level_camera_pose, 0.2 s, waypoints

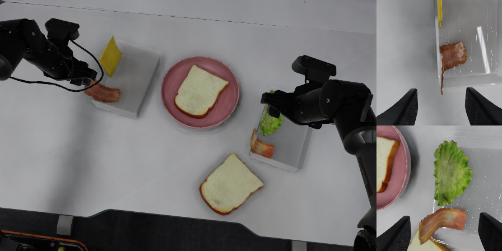R 213 760 336, -18 94 30, 95 25 -20, 64. L -261 790 439, 21 97 15, 93 -14 -35, 46. Camera 923, 0 93 37, 100 0 0
R553690334482594530595525480064 L435697360521597515593486465046

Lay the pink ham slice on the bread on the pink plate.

R553689335481593532595526481065 L436697360522596515592485464045
